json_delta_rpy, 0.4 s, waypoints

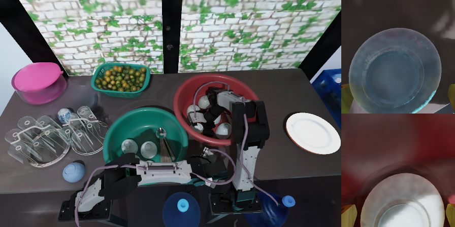R 346 -195 31, -14 49 -86, 97 24 -2, 89. L 135 -190 29, 40 -23 -89, -53 -85 -2, 94. Camera -125 -46 865, 57 -1 -82, -4 -100 -1

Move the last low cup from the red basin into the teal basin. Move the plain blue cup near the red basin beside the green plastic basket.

{"left": {"position": {"x": 14.8, "y": -4.5, "z": 0.3}, "rotation": {"roll": -0.8, "pitch": -1.1, "yaw": 2.9}, "grip": 1.00}}
